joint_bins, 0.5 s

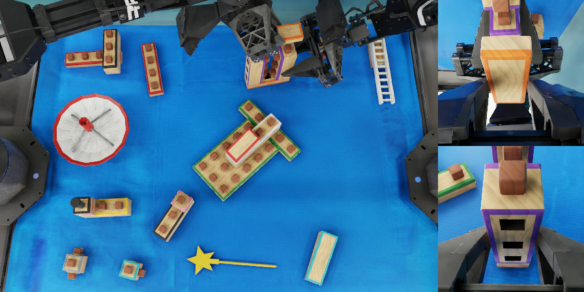R joints -59 21 36 88 56 -140, 240 -125 51, -18 84 -51, 98 21 -2, 31. L joints 26 28 -21 -8 52 -161, 234 -87 175, 12 -51 -85, 98 18 3, 31. Camera -174 -5 791, 30 2 -95, 2 -100 -2

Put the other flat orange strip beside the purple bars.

128 128 128 128 128 128 0 128 130 133 129 121 128 0
